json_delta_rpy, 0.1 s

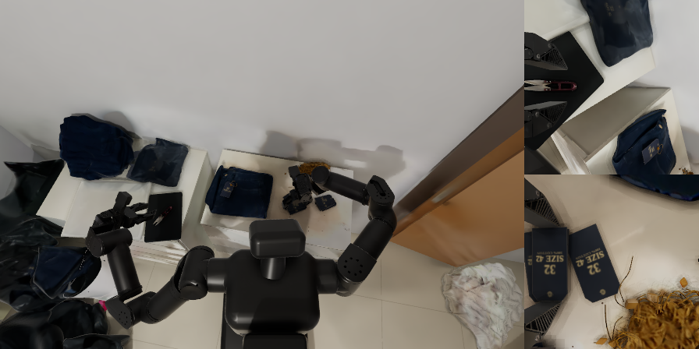R 398 -137 -7, 0 0 -100, 25 -97 0, 94. L 327 541 105, 55 -37 -75, -57 -82 -1, 46. Camera -135 33 1322, 47 0 -88, 1 -100 1

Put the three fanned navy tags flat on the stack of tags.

{"right": {"position": {"x": -0.5, "y": 0.2, "z": 8.0}, "grip": 0.84}}
